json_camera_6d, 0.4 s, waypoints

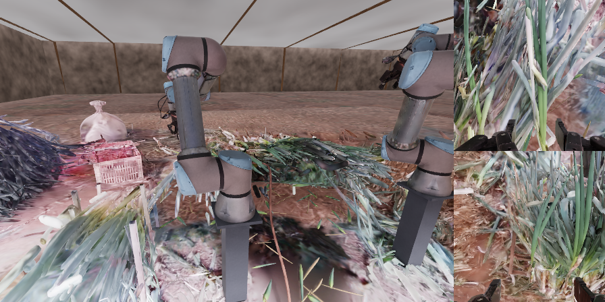R 887 -348 1243, -10 67 73, -97 9 -22, 88. L -267 -85 1348, 12 90 42, -88 29 -37, 52. Camera 628, 0 -95 -32
{"right": {"position": [0.887, -0.348, 1.243], "rotation": [0.216, 0.732, -0.646, -0.971, 0.094, -0.218], "gripper": 0.088}, "left": {"position": [-0.267, -0.085, 1.348], "rotation": [0.454, 0.324, -0.830, -0.882, 0.293, -0.369], "gripper": 0.052}}

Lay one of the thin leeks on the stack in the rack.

{"right": {"position": [0.887, -0.348, 1.243], "rotation": [0.216, 0.732, -0.646, -0.971, 0.094, -0.218], "gripper": 0.088}, "left": {"position": [-0.283, -0.064, 1.377], "rotation": [0.469, 0.283, -0.837, -0.870, 0.310, -0.383], "gripper": 0.053}}
